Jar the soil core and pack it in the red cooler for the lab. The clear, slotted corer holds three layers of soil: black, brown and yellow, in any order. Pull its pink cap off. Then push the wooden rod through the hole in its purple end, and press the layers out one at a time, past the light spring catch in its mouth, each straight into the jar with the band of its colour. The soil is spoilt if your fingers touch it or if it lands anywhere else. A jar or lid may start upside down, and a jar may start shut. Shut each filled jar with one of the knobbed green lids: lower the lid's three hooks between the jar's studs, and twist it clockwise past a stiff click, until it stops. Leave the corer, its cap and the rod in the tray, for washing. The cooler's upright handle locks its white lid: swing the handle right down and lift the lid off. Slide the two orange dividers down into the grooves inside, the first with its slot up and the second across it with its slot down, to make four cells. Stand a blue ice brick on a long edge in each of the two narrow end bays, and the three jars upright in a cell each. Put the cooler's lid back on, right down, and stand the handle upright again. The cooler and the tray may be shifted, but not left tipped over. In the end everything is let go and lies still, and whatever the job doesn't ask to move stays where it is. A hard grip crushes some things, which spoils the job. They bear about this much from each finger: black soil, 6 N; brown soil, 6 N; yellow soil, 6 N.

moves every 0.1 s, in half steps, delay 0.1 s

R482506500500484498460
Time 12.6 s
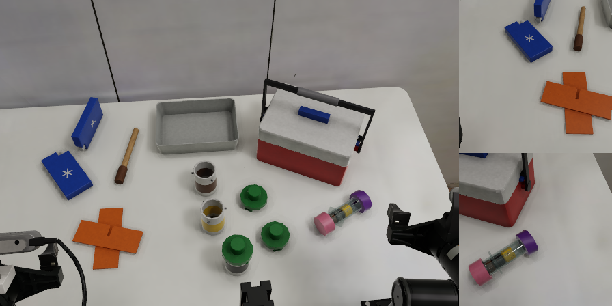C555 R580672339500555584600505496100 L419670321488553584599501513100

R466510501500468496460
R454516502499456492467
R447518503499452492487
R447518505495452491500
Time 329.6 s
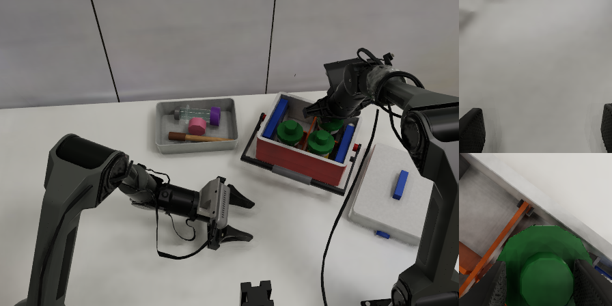C555 R559712423494593537597497524040 L512727362590542494494499400071

R524424458502510500500
R539430445504520502500
R550446440504528502500
R558460437502530500500
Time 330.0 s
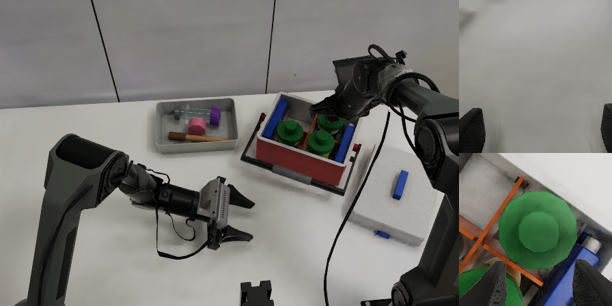C555 R562704416495593537598499518040 L512727362590542494494499400071

R560466437502530498500
R562470438504532498500
R544474460504522498500
R544480462506522499500
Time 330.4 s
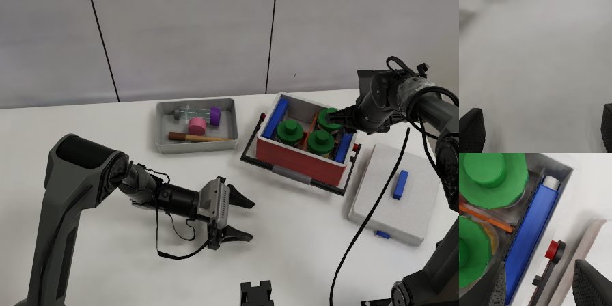C555 R572701403502594535600499498040 L512727362590542494494499400071

R548486456506524499500
R557490445506530501500
R543486468508520499500
R541494470508520499500
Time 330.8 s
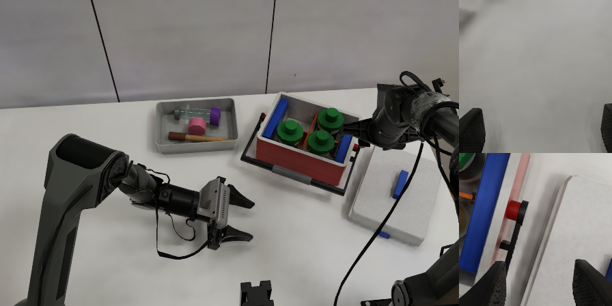C555 R579702394506594533599499485040 L512727362590542494494499400071

R546502464508522499500
R550506457508526499500
R539500470508520499500
R534498479510518499500
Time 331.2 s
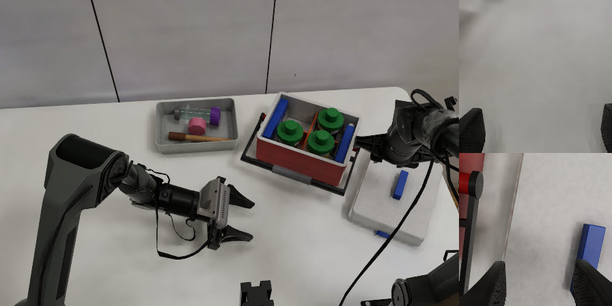C555 R586706385511594532596499472040 L512727362590542494494499400071

R530496485510516499500
R530496485508514497500
R525494488508512497500
R523492492508510497500
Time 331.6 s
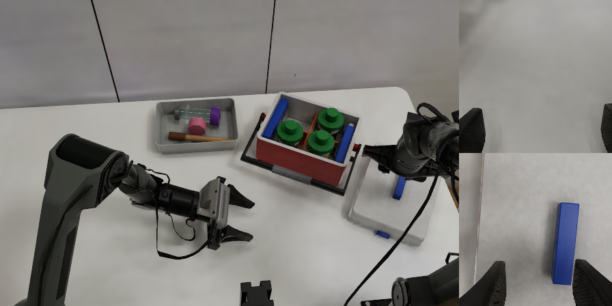C555 R589708381513594532593499464040 L512727362590542494494499400071

R518490498508508499500
R518488500508506499500
R516488500508506499500
R516490500508506499500
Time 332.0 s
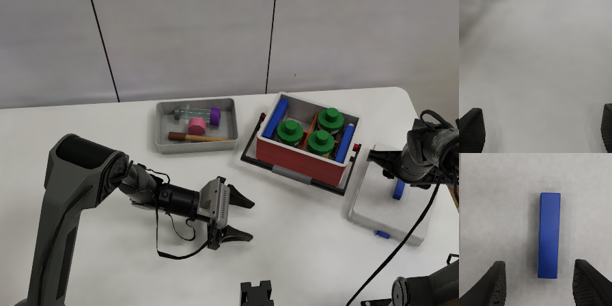C555 R592710378515594531592499460040 L512727362590542494494499400071

R514490499508506497500
R512486503506504497500
R509484507506502497500
R507482511508500497500
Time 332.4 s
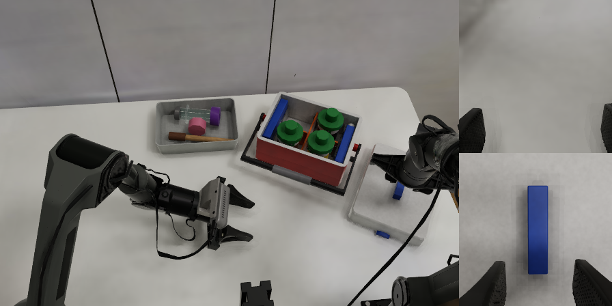C555 R593711377516594531590499457040 L512727362590542494494499400071

R507482511506498497500
R507482511506498497500
R505482511506498499500
R505484511506500499500
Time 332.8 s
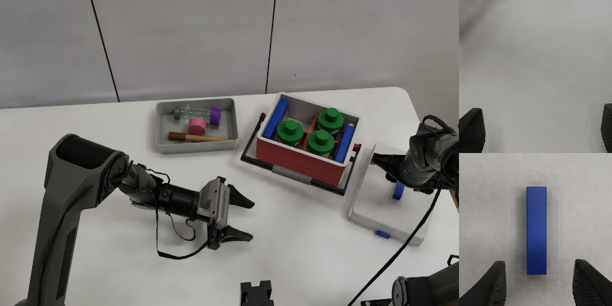C555 R593710377516593532590499457040 L512727362590542494494499400071

R503488508
R501492508
R502496504
hold
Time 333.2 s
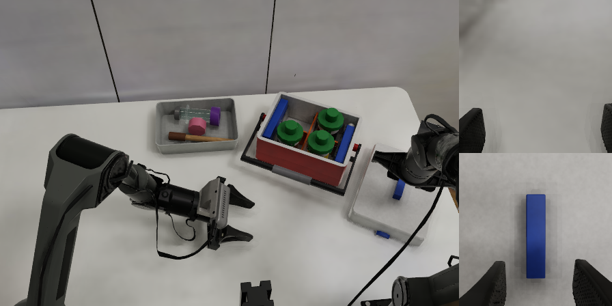C555 R593709378516593533591499458040 L512727362590542494494499400071

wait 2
R503522510
R504540518
R506550521500502500500
R503546510
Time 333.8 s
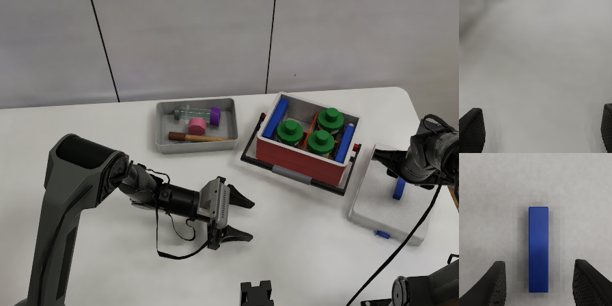C555 R594712382517592536591500458040 L512727362590542494494499400071

R504544502
R502542500
R502540498494500501500
R502536496494500501500
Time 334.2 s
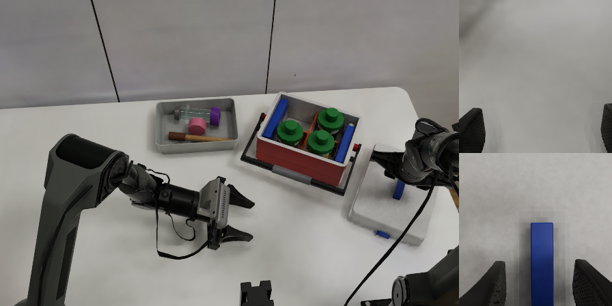C555 R595716384517592536590500457040 L512727362590542494494499400071

R503532494494500501500
R501532494
R501532494
R501530494
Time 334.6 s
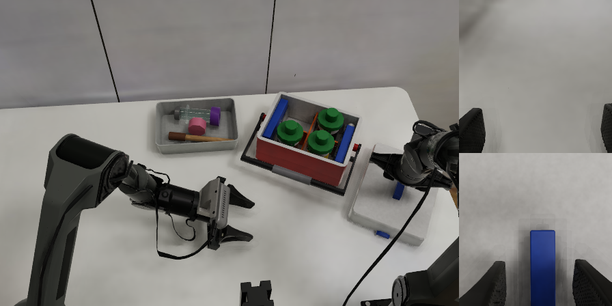C555 R596719385517592536590500457040 L512727362590542494494499400071

R501524492
R499520490
R499516488
R499516488
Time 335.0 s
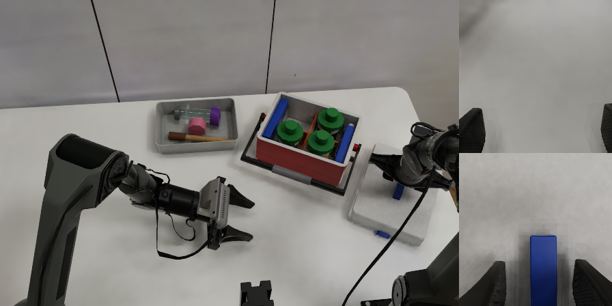C555 R596720385517592536590500457040 L512727362590542494494499400071

R499516488
R497516488
R499512490
R499508492
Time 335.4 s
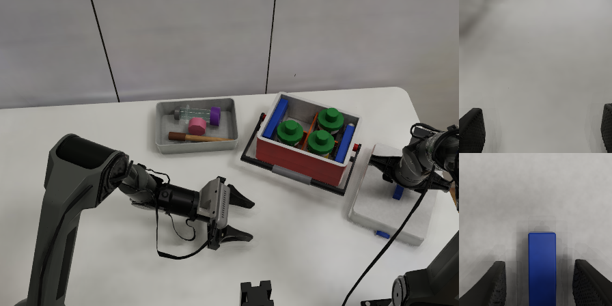C555 R596721385517592535590500457040 L512727362590542494494499400071

R498504496
hold
hold
hold
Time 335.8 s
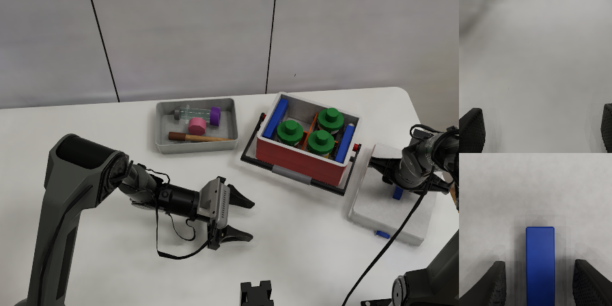C555 R596722384517593534590500457040 L512727362590542494494499400071

R500500500500500500460
R500500500500500500460
R500500500500500500476
R500500500500500500486
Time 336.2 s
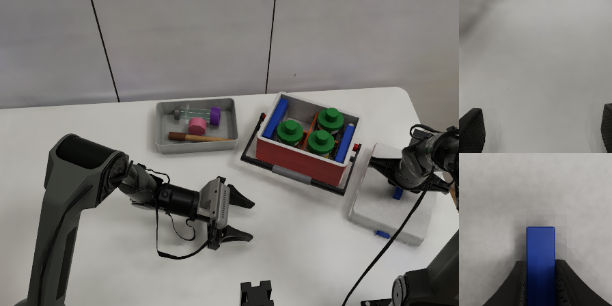C555 R596722384517593534590500457016 L512727362590542494494499400071

R500500500500500500485
R500500500500500500485
R500462496
R501422492
R502388474
R503364466
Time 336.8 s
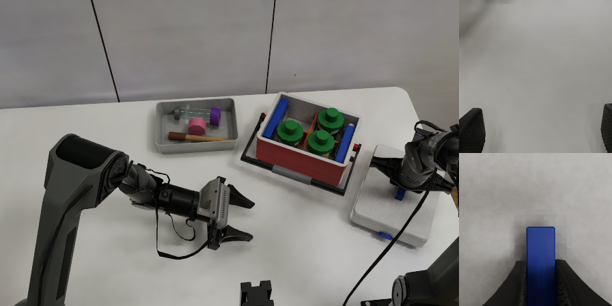C555 R596715380517594531590498456016 L512727362590542494494499400071

R504358456506500499490
R505360448506500499490
R492364455506498501490
R481366464506494501490
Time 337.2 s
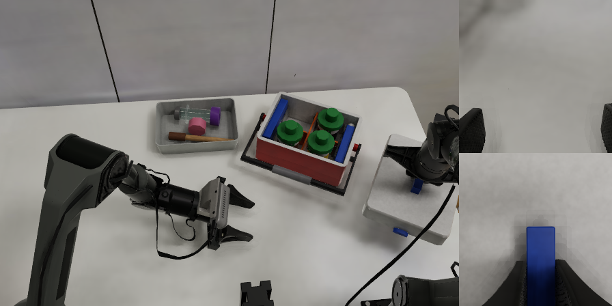C555 R596695372517594531590498456016 L512727362590542494494499400071

R467398489506478501490
R455426510506464499490
R449454527506454499490
R446464535508450499490
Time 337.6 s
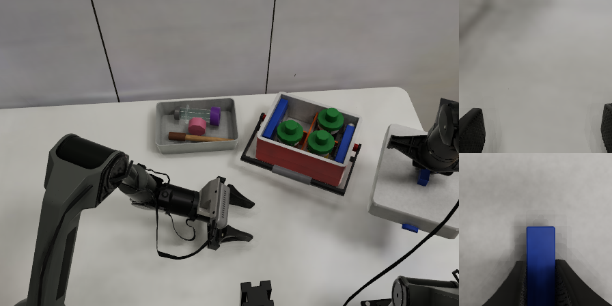C555 R592685370514594532594498466016 L512727362590542494494499400071

R448472541508448499490
R448476543506448499490
R447478547508448499490
R447476549508450499490
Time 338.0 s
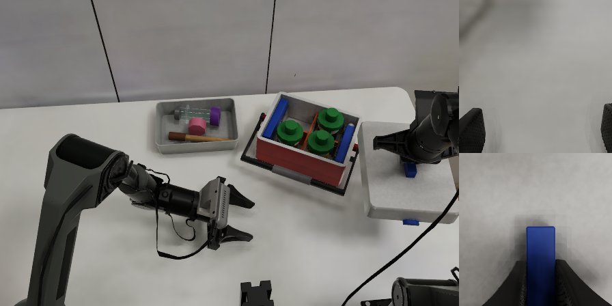C555 R583684375504594533600497497016 L512727362590542494494499400071

R445476551510450499490
R445474551510450499490
R445474551512448499490
R445474551512448501490
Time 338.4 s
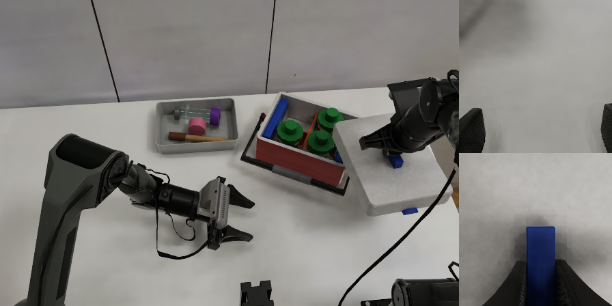C555 R576684380495595532597496525016 L512727362590542494494499400071

R445474549510450501490
R445474549510450501490
R443474547510450501490
R444476543508448501490
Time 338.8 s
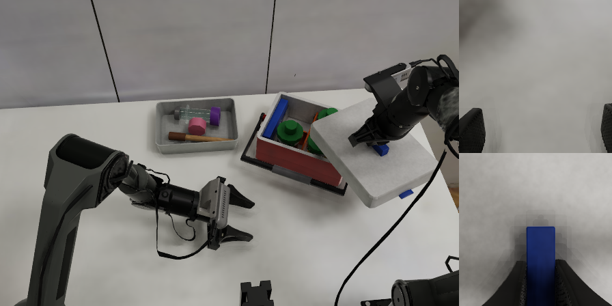C555 R568684387487594530586496550016 L512727362590542494494499400071

R442476541508448501490
R442476539506450501490
R442476539506450501490
R444476539506450503490
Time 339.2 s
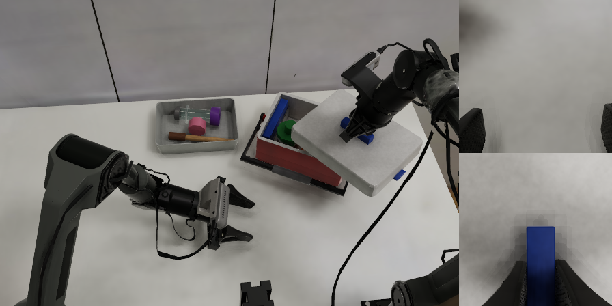C555 R561684393480595525569496572016 L512727362590542494494499400071

R446476539506448503490
R448478541506448503490
R449484553508458503490
R447490567508466503490
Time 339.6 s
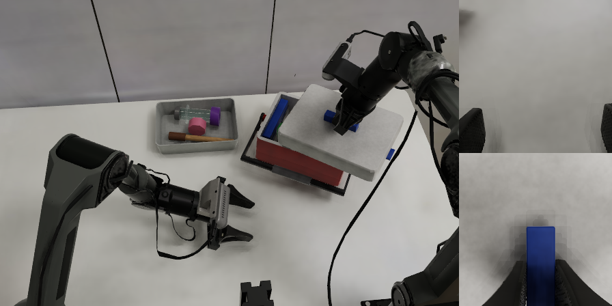C555 R554685400475595518548496588016 L512727362590542494494499400071

R459488552506478505490
R470494557506488505490
R478500560506494505490
R480502566508496505490
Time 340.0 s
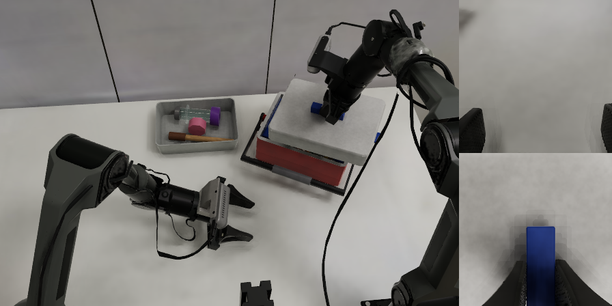C555 R550689410474595515540496591016 L512727362590542494494499400071

R481496554508496505490
R484498537508498505490
R486500525508498505490
R488500519510498505490
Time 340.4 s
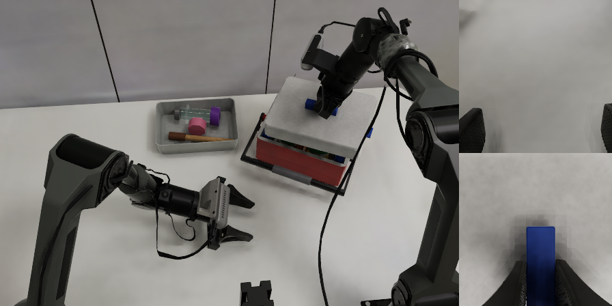C555 R549695415474596514540497592016 L512727362590542494494499400071

R488498517510498505490
R487494515509498507490
R489492513509498507490
R489492513510498505490
